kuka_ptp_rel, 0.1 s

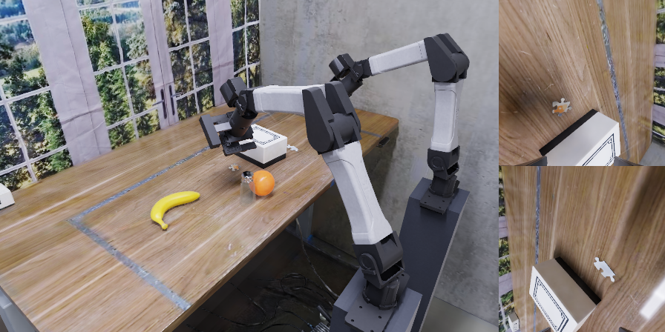R joints -11 101 75 -26 -19 69, 450 -243 134, 64 20 -74, -71 -22 -67, 74. L joints -16 125 110 -35 5 -85, 540 42 136, 60 -25 -76, 70 -29 65, 74. Camera -117 853 641, 53 -69 -50, -79 -61 0

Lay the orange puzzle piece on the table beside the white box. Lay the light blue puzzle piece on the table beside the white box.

R: GRIP(73.9)
L: PTP_REL {A1 -0.02, A2 0.00, A3 0.15, A4 -0.09, A5 -0.01, A6 -0.02}
L: GRIP(73.7)
